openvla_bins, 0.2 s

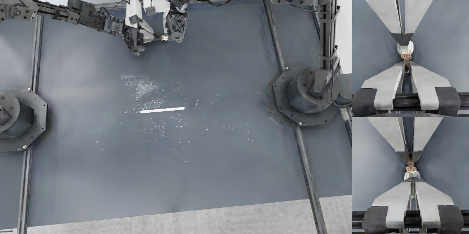R -29 -296 919, -38 31 87, -9 -95 30, 0. L -76 -283 935, 83 8 55, 9 96 -28, 5. Camera 828, -1 -29 -96

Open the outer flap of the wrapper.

128 130 129 128 128 128 0 128 128 128 128 128 128 0
